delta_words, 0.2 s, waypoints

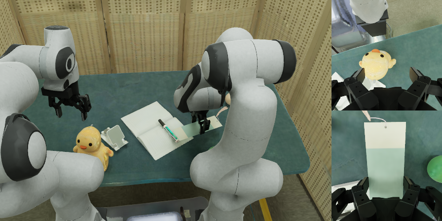R 149 996 916, -1 100 0, 41 1 -91, 66. L -331 794 771, -3 98 -17, -98 0 18, 85. Camera 1077, 1 70 71, 100 -1 0

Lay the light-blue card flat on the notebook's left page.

R left 34 up 5 away 1 ccw 1 close 16 L right 0
